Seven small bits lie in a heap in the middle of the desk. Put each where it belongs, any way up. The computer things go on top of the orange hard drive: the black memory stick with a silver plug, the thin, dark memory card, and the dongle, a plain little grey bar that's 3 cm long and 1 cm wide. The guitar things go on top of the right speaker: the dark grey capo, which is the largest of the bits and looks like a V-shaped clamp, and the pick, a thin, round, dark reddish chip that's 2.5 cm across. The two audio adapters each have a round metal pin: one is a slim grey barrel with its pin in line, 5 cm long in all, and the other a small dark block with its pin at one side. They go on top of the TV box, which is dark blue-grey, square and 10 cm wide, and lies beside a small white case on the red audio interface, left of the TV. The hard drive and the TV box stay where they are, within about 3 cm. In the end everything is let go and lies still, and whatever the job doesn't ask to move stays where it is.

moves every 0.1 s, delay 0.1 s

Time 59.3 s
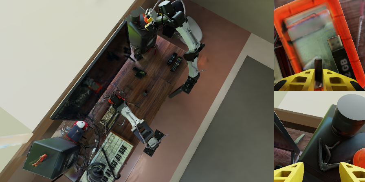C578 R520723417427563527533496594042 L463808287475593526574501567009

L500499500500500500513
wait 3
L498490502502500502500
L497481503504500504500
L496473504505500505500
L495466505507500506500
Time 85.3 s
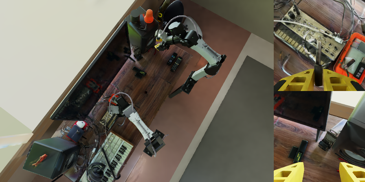C578 R536728379429567518522497597042 L461777266447585496495501600008

R500526470499500498500 L470495472499505501492
R499528472499500497500 L470495472499505501492
R499529473 L470495473499505500492
R497529474500501498500 L468495475500505500492
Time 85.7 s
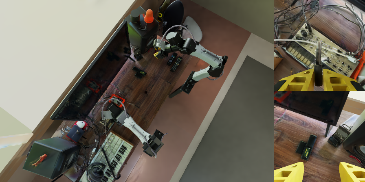C578 R534737368429569515518498598042 L450777257446584496495502600008

R498529474500501498500 L466494478500504501492
R498528475499501498500 L463493480501504502492
R498529475499501498500 L462493480501505502492
R498529475499500498500 L462493480501505502492
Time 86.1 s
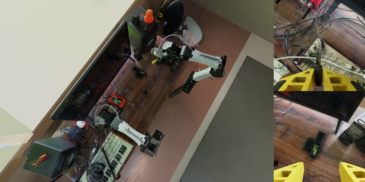C578 R532747359431571511514498599042 L439777248446584495494502600008

R498529475 L462493480501505502492
R498529475500500499500 L462493480501505502492
R498528475500500499500 L462493480501504502492
R498529475500500498500 L460493481501504503492
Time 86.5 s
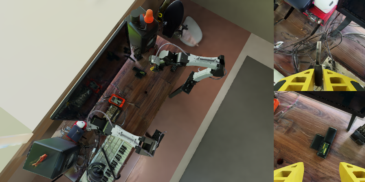C578 R529757349431572508510499599042 L427776240446584496495502600008

R498530475 L460494482501504503492
R497531476499501498500 L460495482501504503492
R497535476499501496500 L459497483501504503492
R497537476499501496500 L458498484501504503492
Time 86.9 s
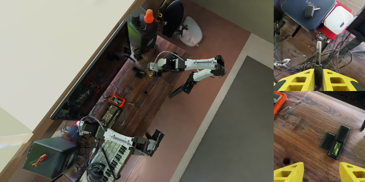C578 R527766339431572505506499600042 L412777232445583496494501600008

R497538476499500496500 L459500485500504502492
R497538476499500496500 L459502487500504502492
R497537476500500496500 L459503489501504502492
R498537476500500496500 L459504490501503502492
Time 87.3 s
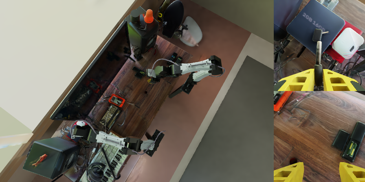C578 R525776331432573502503501600042 L400778228444582496495502600008

R498537476500500496500 L459507491501503502492
R498538476500501497500 L459510492501503503492
R498537476500501497500 L461511492501503502492
R500536478500501496500 L471515493500503501492
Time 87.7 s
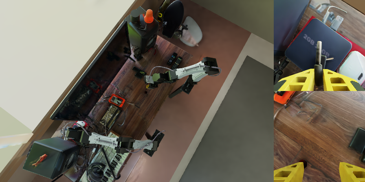C578 R522787321433574498499502600042 L385783225443582496495501600008

R500532481500501496500 L479515495501503502492
R500528484500501497500 L486513497
R501524487 L487509498501502502492
R502521490501501498500 L488505497501502502492
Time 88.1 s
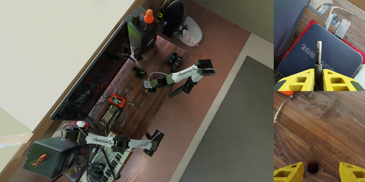C578 R520795314435576496497503600042 L380790225444583496496502600008

R503518493 L490506497
R503516495 L493506496
R503514495 L494506496
R504514495501501498500 L493506497
